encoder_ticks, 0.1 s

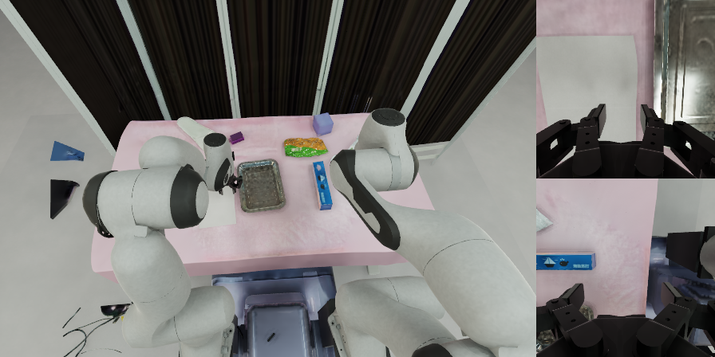R joints 1 -41 1 -154 0 112 44, 324 -243 312, -1 -1 -100, -100 -3 1, 85. L joints 8 15 -15 -138 10 153 -63, 492 179 75, 1 0 -100, 5 -100 0, 40. Camera -104 45 1101, 53 -3 -85, -6 -100 -1
2054,1576,2060,293,2050,3325,2551,85,2135,2218,1879,474,2157,3792,1329,40

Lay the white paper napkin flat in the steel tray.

2054,1576,2060,293,2050,3325,2551,85,2139,2209,1871,471,2138,3774,1341,40
